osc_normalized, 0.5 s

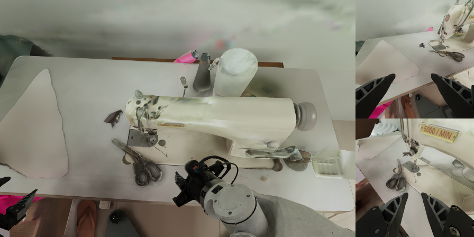R 321 -8 99, 56 46 -69, 67 -74 5, 32. L 257 414 119, 76 -29 -58, -36 -93 0, 82. Camera 101 0 777, 50 2 -87, 4 -100 0

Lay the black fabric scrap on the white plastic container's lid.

[-0.003, 0.009, -0.006, 0.002, 0.004, 0.000, 0.21, 0.089, -0.032, -0.025, -0.027, -0.015, 0.000, -1.00]
